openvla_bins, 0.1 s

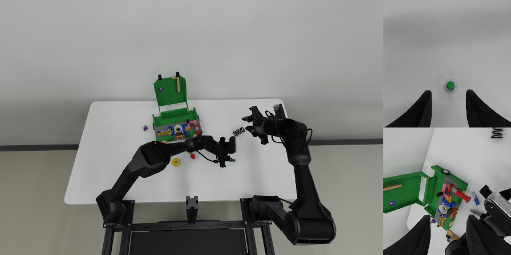R 219 -16 782, -36 -11 93, 37 90 25, 33. L 194 142 988, 65 38 66, -7 89 -45, 30. Camera 991, 1 -50 -87

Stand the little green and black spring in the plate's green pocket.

128 128 128 128 128 128 86 128 128 128 128 128 128 77
